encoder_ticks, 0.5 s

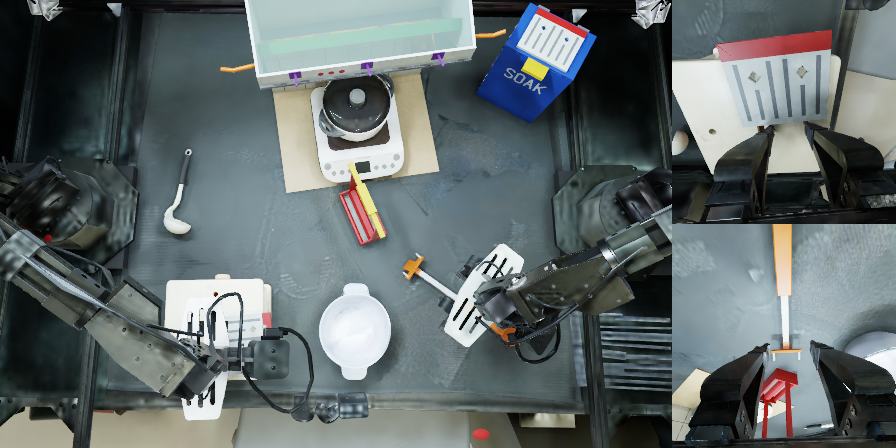R joints 29 -3 36 -12 53 -107, -122 -174 80, 10 14 -98, -81 58 0, 39. L joints -38 6 15 0 71 -42, -222 190 124, 3 2 -100, -100 -5 -3, 29. Camera -177 14 870, 20 0 -98, 2 -100 0
2378,2011,2454,1915,2646,831,39,1615,2117,2216,2053,2851,1572,29

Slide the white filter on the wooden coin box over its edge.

2378,2011,2454,1915,2646,831,38,1608,2086,2187,2052,2897,1566,29
